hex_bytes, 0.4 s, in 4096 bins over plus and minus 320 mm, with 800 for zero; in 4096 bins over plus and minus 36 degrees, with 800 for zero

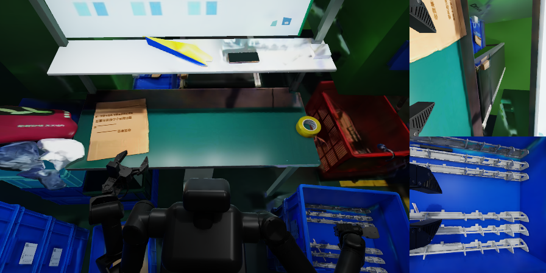R 729 1295 126, 31 95 -1, -7 1 -100, 46. L -339 1024 507, 27 29 92, 96 2 -29, 108. Camera 1182, 0 86 51, 100 0 0

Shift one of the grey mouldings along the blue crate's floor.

82585E8D27EF7CF823C32800800800800800800000
